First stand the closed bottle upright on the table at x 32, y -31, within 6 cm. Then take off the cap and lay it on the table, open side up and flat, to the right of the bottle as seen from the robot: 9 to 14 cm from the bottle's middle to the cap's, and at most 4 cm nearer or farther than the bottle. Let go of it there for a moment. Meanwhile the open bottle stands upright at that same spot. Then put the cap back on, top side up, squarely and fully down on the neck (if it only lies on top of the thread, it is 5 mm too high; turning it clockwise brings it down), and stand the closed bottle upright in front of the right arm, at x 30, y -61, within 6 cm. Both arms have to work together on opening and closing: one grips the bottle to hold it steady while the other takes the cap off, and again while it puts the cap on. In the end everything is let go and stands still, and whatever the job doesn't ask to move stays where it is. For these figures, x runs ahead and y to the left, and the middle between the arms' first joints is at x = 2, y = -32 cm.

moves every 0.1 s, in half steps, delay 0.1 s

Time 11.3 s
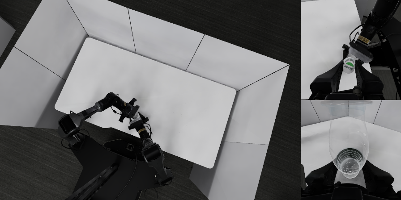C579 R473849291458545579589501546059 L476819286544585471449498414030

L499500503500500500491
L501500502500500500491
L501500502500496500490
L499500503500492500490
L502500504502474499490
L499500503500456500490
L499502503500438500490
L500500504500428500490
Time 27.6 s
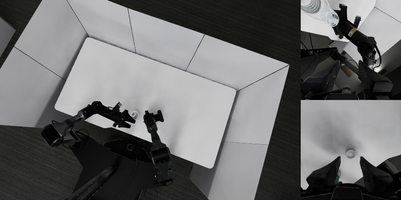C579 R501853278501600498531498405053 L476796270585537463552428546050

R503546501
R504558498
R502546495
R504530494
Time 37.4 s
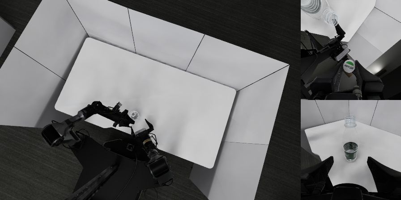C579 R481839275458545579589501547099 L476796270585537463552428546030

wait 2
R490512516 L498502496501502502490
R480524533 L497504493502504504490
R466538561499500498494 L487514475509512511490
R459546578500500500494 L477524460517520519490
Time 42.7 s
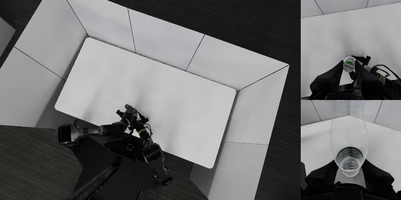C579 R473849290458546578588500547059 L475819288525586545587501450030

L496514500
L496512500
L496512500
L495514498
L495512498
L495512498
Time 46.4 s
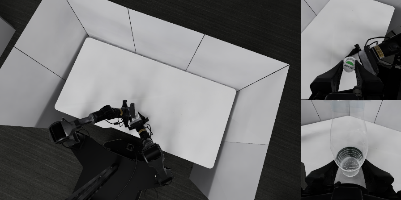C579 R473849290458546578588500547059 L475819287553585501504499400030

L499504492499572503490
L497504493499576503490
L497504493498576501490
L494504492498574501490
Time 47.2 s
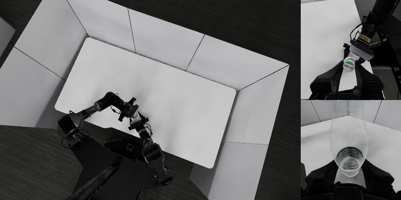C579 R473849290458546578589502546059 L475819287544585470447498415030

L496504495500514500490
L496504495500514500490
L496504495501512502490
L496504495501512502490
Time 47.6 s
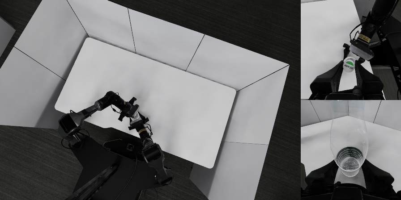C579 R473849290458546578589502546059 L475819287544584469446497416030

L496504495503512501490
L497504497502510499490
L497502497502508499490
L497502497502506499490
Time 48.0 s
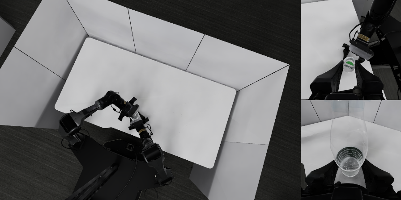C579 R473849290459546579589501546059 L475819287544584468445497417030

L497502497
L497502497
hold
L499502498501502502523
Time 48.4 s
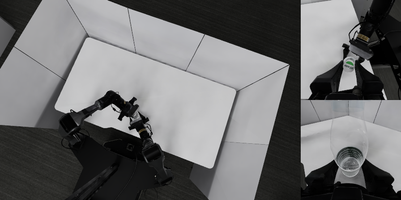C579 R473849290459546579589500546059 L475819287544584468444498417030

L499502498501502502523
R502502499496504506490 L502498499498494501513
R504502500493508510490 L511480500497486497500
R504502500493510510490 L513476501496486495500
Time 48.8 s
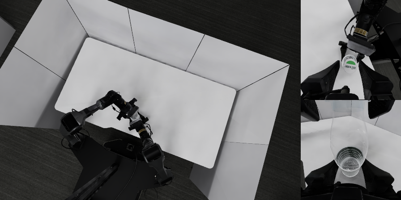C579 R473849290457546578586495550059 L473823287538586467437498422051

R504502500493508510490 L512478501498488495500
R504502500494506507490 L503466507497476493500
R503502501497504503490 L495456513496464491500
L468438517496442486500
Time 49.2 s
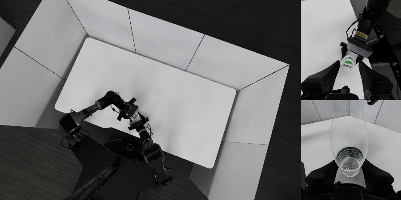C579 R473849290458546578588499548059 L473818286543585469445497416051

L446426520494424481500
R500498500 L423430515494416476500
R500496500 L413438507494416472500
R503484501 L427462503496434477500
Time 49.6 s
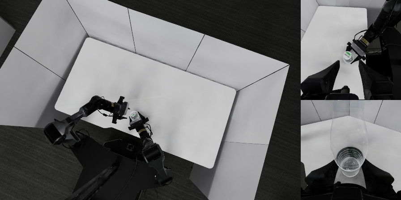C579 R473849290458546578588500547059 L462806287562578490485500401051

R504470500 L447478504496452482500
R530470493501502502490 L473490508498472490500
R552470489503504503490 L489496509498486495500
R595472481508508503490 L496498511499492498500
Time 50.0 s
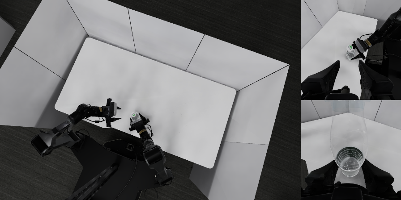C579 R477849287460551576589500546059 L455803286568573501504499400051

R626472473511512504490 L498500510
R645472467513514505490 L497502508
R649472465513512505490 L498502510
R643472466513510505490 L499502507
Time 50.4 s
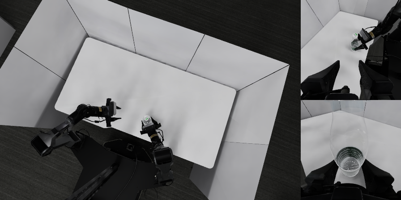C579 R502849280467552579593502537059 L455803287568573502505498400051

R636472467514508502490 L500500504
R632472466515508500490
R632472466515508500490
R626474467515508500490
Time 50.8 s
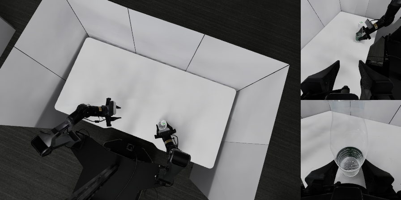C579 R526849273474551582596504528059 L455803287568573503506498400051

R622476469514506498490
R595478481514502496490
R571482487509500496490
R538490496508500499490
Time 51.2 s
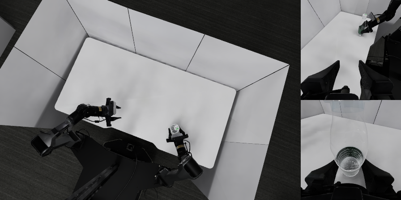C579 R543847268478548585597502524059 L455803287568573503506498400051

R516498501508498499490
R507506506508498499490
R507510510510498498490
R509502511510500498490
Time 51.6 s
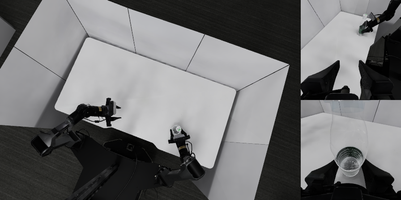C579 R544849267476547585597503525059 L455803287568573503506498400051

R510504508507500497490
R511504506
R511504504
R511504504
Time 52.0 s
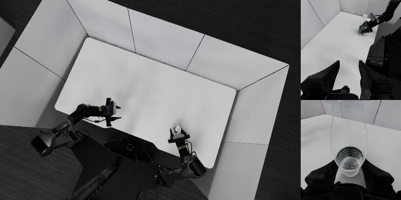C579 R544849268476545586597502526059 L455803287568573503506498400051

R511504504
R511504504502502499534
R511504504502502499534
R510500502502502499523
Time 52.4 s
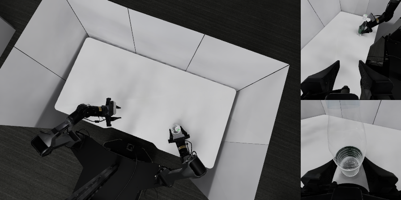C579 R545850268476546586597502525087 L455803287568573503506498400051

R505496502502502499505
R503496501
hold
hold
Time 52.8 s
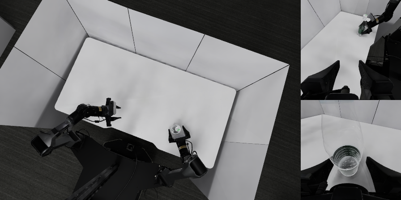C579 R545850268477546586597502525092 L455803287568573503506498400051

R503482483
R508468465
R512450440
R506442421
R500454428495496504500
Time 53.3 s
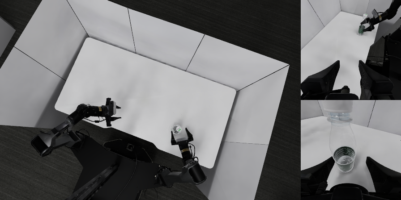C579 R551842261480543588597498522092 L455803287568573503506498400051

R492470444495496504500
R487488466495496504500
R485496482495496504500
R488500492495498504500
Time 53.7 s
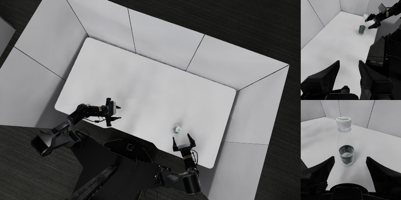C579 R551838255479544587597499524092 L455803287568573503506498400051

R489502496
R489502496
R489502494
R489504496
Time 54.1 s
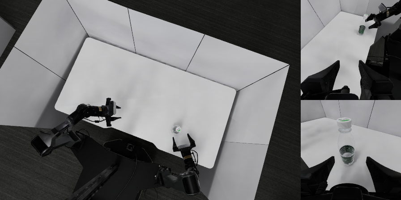C579 R551838255479544587597500524092 L455803287568573503506498400051

R492504497
R497502499
hold
hold
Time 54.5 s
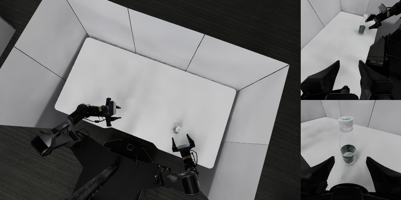C579 R550838254478545587597501524092 L455803287568573503506498400051

hold
hold
hold
hold
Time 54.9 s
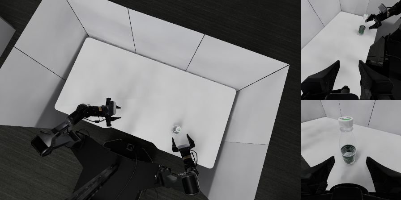C579 R550838254478545587597501524092 L455803287568573503506498400051

hold
hold
hold
hold
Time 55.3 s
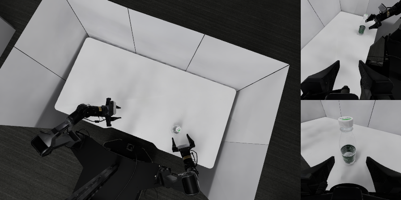C579 R550838254478545587597501524092 L455803287568573503506498400051

hold
hold
hold
hold
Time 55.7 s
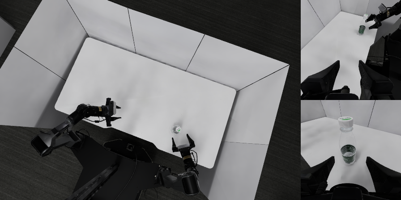C579 R550838254478545587597501524092 L455803287568573503506498400051

done
